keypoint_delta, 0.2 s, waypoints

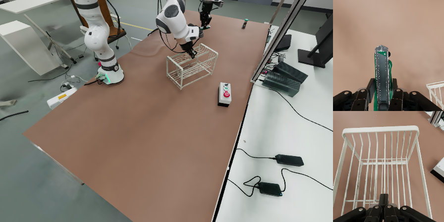R 172 535 852, 44 85 30, 54 1 -84, 3. L 293 493 1208, 0 100 0, 35 0 -94, 33. Camera 757, -1 80 59, 100 1 0

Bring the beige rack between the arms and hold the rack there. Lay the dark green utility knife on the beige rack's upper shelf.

R524500526502500496498500504 L502498486491499532513499469
